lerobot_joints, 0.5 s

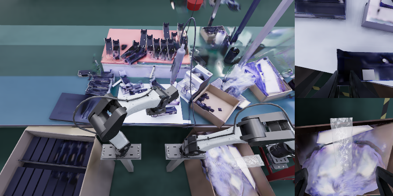R joints -94 125 89 -48 -1 -8, -24 -604 10, 1 -12 -99, -100 -8 0, 97. L joints -52 84 56 -56 -19 -60, 205 0 94, 31 12 -94, 18 -98 -6, 17. Camera -197 44 843, 54 -2 -84, -1 -100 1
{"right_j1.pos": -93.8, "right_j2.pos": 124.9, "right_j3.pos": 89.4, "right_j4.pos": -47.6, "right_j5.pos": -1.0, "right_j6.pos": -8.1, "right_grip.pos": 99, "left_j1.pos": -51.6, "left_j2.pos": 83.9, "left_j3.pos": 55.6, "left_j4.pos": -55.6, "left_j5.pos": -18.6, "left_j6.pos": -60.3, "left_grip.pos": 18}

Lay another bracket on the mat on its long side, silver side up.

{"right_j1.pos": -93.8, "right_j2.pos": 124.9, "right_j3.pos": 89.4, "right_j4.pos": -47.6, "right_j5.pos": -1.0, "right_j6.pos": -8.1, "right_grip.pos": 100, "left_j1.pos": -31.9, "left_j2.pos": 91.8, "left_j3.pos": 69.9, "left_j4.pos": -73.7, "left_j5.pos": 4.0, "left_j6.pos": -33.8, "left_grip.pos": 3}
